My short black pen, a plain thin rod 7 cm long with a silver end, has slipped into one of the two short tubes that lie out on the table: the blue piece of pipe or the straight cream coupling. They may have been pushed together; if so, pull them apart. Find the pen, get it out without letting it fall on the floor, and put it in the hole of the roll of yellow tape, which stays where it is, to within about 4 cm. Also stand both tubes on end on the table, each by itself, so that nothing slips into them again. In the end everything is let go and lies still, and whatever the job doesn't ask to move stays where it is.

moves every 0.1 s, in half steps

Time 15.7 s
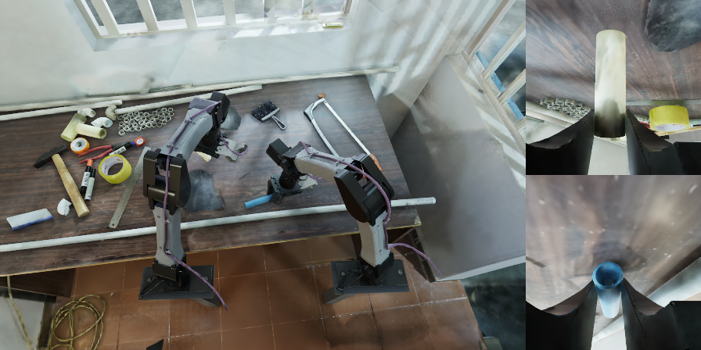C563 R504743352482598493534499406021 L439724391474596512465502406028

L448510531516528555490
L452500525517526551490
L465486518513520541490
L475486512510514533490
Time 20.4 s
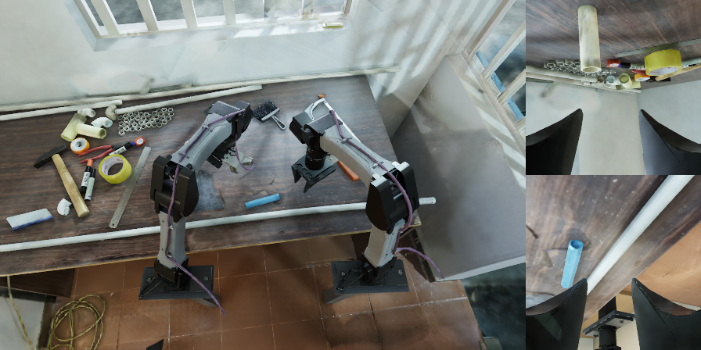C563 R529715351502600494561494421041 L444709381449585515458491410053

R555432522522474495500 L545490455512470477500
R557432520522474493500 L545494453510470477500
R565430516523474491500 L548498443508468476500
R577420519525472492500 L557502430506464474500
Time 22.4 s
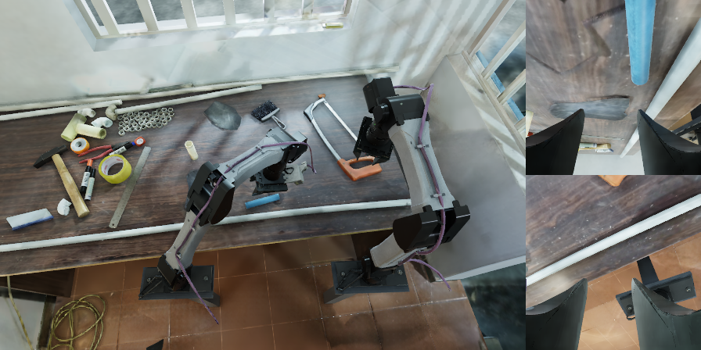C563 R571685356512595527593498464041 L490730354478598496517500401050

R510464495512496501500 L557514492501476482500
R508468495512498501500 L557514492501478482500
R508468495512498501500 L551514489501480484500
R508468495512500501500 L547508491501482484500
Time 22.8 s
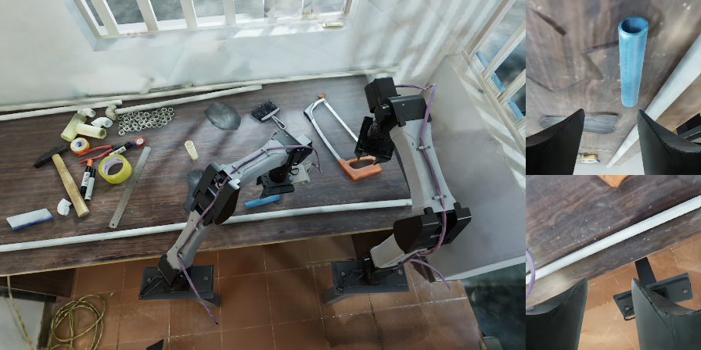C563 R571684356512595529594499466041 L496735353483598497524501403050

R506472496510500501500 L540504495501484486500
R504484498 L534504494499486488500
R502496500 L532506496499488488500
L530504498501490488500
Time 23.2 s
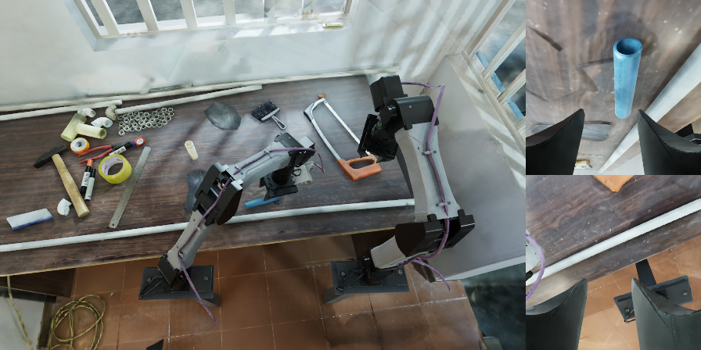C563 R572681355512594533594500466041 L499737352485599497528501404050

L530504498501490488500
L524504496499492490500
L518502493497492492500
L516500493496494494500
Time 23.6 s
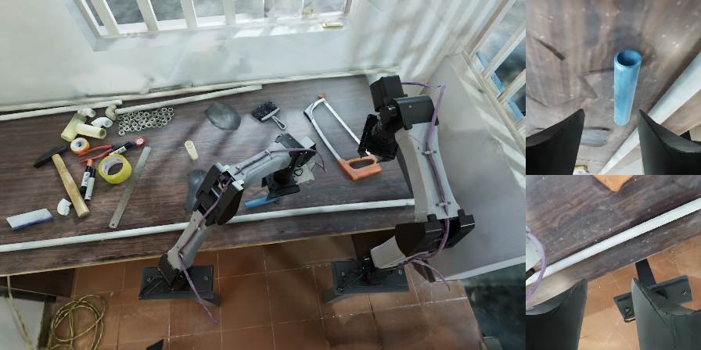C563 R572681355512594533594500466041 L500738353487599498530502405050

L515498493496494494500
L515498493496494494500
L514496495496494494500
L512496497498496494500
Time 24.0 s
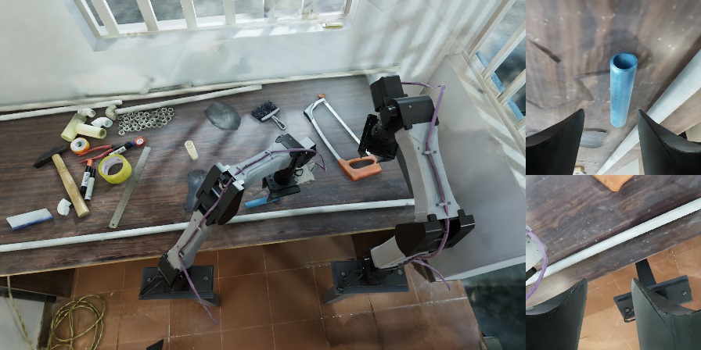C563 R572681355512594533594500466041 L501738352488599496531500405050

L512494499500498494500
L508494501
L506494502
L504494504
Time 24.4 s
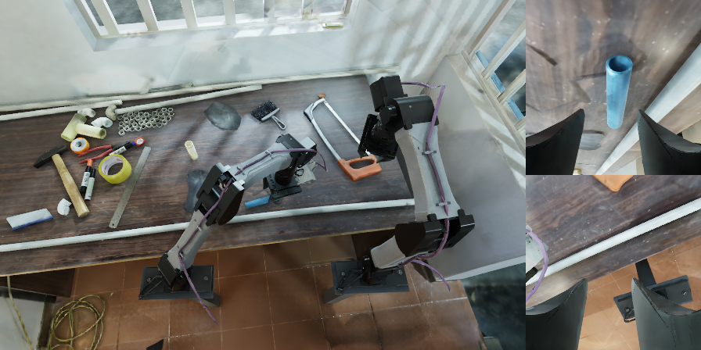C563 R572681355512594533594500466041 L502738351489599495532499405050

L502494504
L502494504
L500496502
L500496502
L498496500
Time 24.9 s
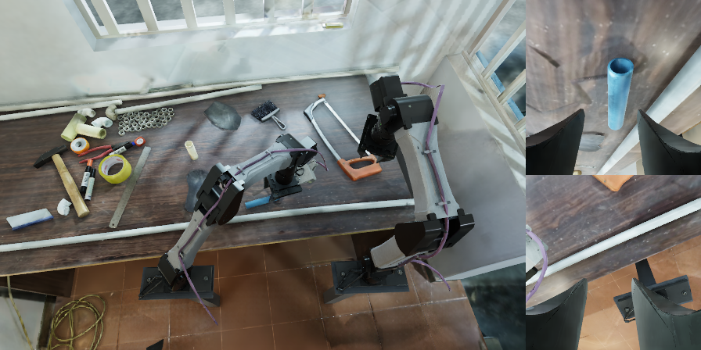C563 R572681355512594532594500466041 L502738352490599496532499405050

L498496500
L498496500
L498496500
L498496500
L498496500
L498496500
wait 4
L504510496497502510500
L509520493497502518500
L514532495497504520500
L506546496497502518500
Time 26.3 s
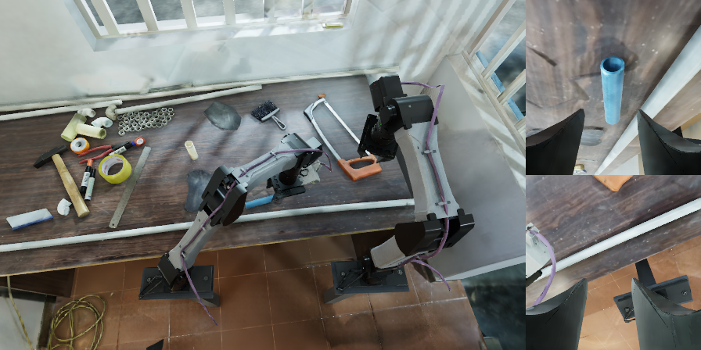C563 R572681355512594532594500466041 L505737350486599495530499405050

L498550500497500516500
L496542504497498512500
L496540504499498510500
L496544502497498510500
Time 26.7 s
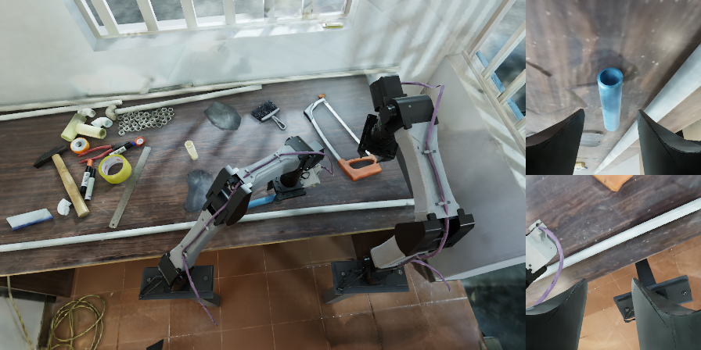C563 R572681355512594532594500466041 L505740350484599495530500404050

L494546500497498512500
L494550498497498512500
L494544498497500510500
L494538498497500510500
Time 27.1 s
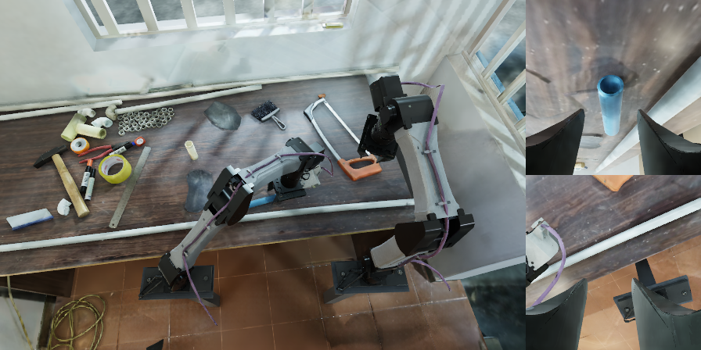C563 R572681355512594532594500466041 L505742351483598495530500405050

L492534497497500510500
L492534497497500510500
L492534497497500510500
L492534497497500510500
L492530497497498508500
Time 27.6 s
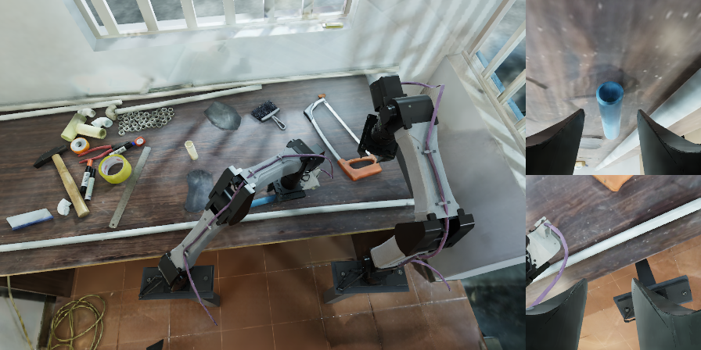C563 R572681355512594532594500466041 L505744350480598494529500404050

L494520498498498506500
L496508498
L498504498
hold
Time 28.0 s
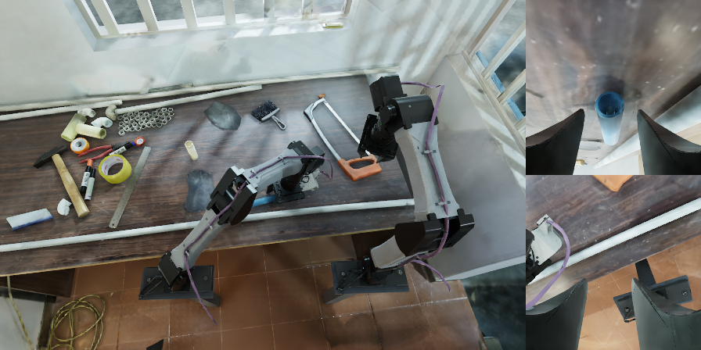C563 R572681355512594532594500466041 L504746350479597493530500405050

hold
hold
hold
L500498500500500500460
L502498502500500498460
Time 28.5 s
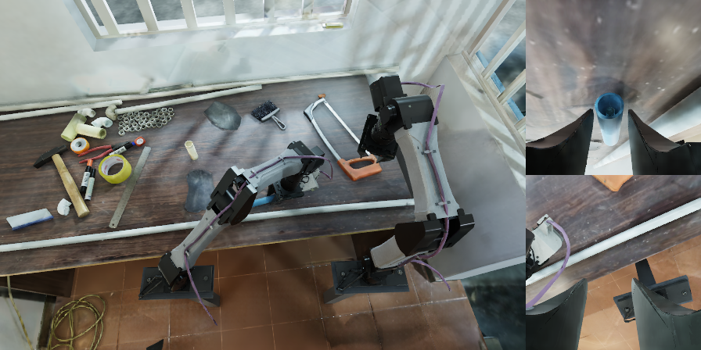C563 R572681355512594532594500466041 L504746350478597493530500405027

L502498502500500498477
L502498500500500500488
L500498500500500500488
L502498502500500498488
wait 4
L496492496
L491484491
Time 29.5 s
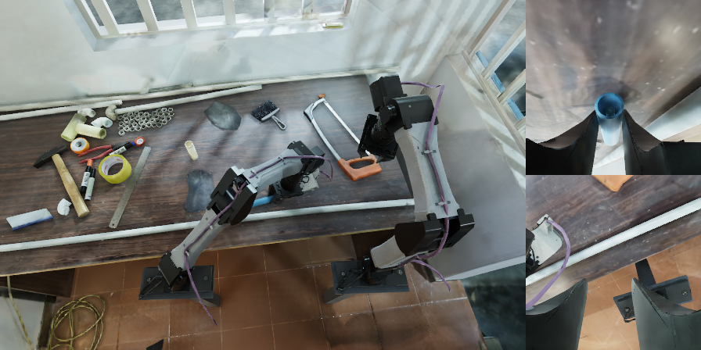C563 R572681355512594532594500466041 L504746350478597493530500405021

L473466478
L460450465
L448432468
L443422478506498496490
